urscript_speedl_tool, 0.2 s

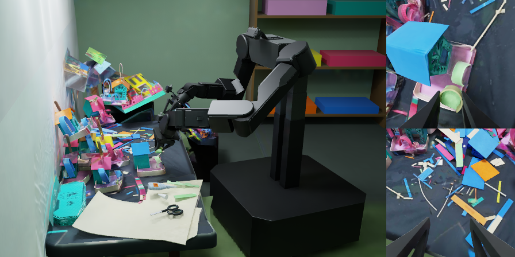R -129 678 2081, -69 65 -32, -42 0 91, 54. L -143 710 1703, -39 87 31, 85 22 47, 27. Camera 810, 0 34 94, 100 0 0

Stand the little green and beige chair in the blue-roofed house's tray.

speedl(in_tool([0.000, 0.000, 0.000, 0.00, 0.00, 0.00]), a=5) # right
rq_move(117) # right
speedl(in_tool([-0.046, -0.058, 0.037, -0.11, 0.05, 0.22]), a=5) # left
rq_move(255) # left
